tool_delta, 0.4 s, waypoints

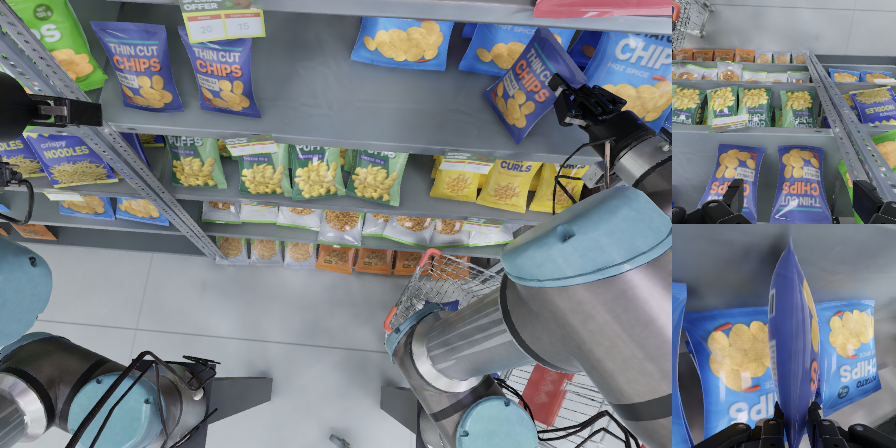R 382 682 472, -40 23 89, -90 -29 -33, 21. L -351 533 320, 4 89 45, -100 1 7, 87. Camera 840, 0 95 31, 100 0 0

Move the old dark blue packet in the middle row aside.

R503499500500500500515 L500500500
